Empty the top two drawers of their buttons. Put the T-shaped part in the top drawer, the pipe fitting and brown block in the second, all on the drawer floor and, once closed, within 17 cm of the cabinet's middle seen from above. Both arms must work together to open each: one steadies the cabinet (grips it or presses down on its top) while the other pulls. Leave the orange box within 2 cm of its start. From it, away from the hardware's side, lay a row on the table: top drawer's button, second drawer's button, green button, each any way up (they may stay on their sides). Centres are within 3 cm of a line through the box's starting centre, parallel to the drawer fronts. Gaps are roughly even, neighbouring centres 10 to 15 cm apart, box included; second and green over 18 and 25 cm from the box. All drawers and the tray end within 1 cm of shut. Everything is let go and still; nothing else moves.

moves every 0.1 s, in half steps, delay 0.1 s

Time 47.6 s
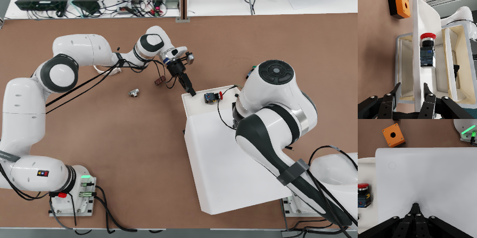C570 R546686309501600500522500402001e618613213 L511723360551529419507405470044e391653347

R501530496499508502499 L506488500
R501530496499508502499 L506488499
R503530495499508502499 L506488499
R503530495499508502499 L506488499
R503530495499508502499 L506488499
R503512495499508502499 L489482523507500504500
R503494495499508502499 L475476548515500511500
R503492495499508502499 L473476546516500513500
R501474498499506502499 L447482544521502519532
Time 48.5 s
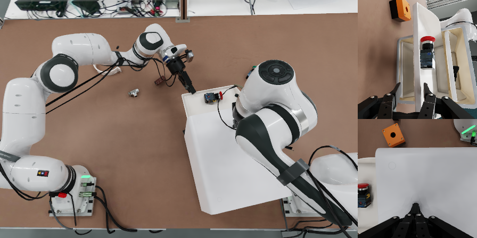C570 R546686309501600500522500402001e618613213 L511721364552531421507406467044e390653347

R502454500499506502499 L427486537523502527532
R500440500500506502499 L412490535526500530532
R497432513500506500540 L397494524527500532519
R499434527501506498540 L388502512529500534507
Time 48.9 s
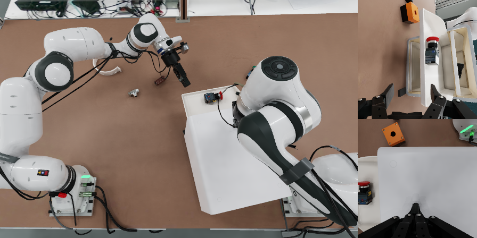C570 R545682309499600499522500403001e618613213 L503720372550543425512411457073e388647346

R500436541501508496540 L383508503529498534500
R504450538501508496540 L408510495524498529500
R499468552499508496540 L405512493526498528500
R496482563499506496537 L400516497530498529500
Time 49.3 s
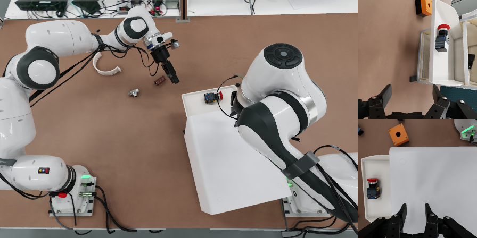C570 R543676312498600500522501403044e616611216 L490720375545556431522418448076e382636342

R493490568499506496525 L402516498532498529500
R484498583501504496513 L393512501537498532500
R479504594 L385510503541498533500
R481502579 L402506498534498528500
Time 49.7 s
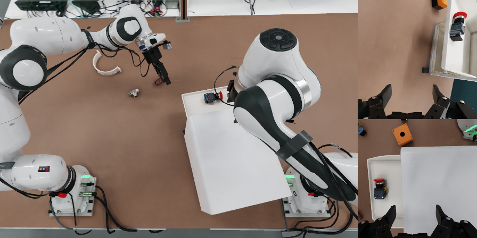C570 R542675320498600499521499402076e613607223 L479723377540569440531428438076e379626337

R478504582 L398506497537498530500
R477504586 L393508501539498531500
R480502575505500497500 L409508501534498528500
R479508580 L403504502537496530500
